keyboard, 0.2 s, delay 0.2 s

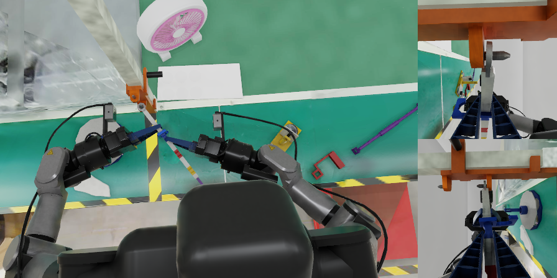R -109 973 163, -96 -3 27, -3 100 2, 14. L -145 969 196, 91 2 42, 2 -100 1, 14. Camera 1147, 0 99 17, 100 0 0

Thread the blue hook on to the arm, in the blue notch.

R> a1 f1 z19 L> a1 f1 x14
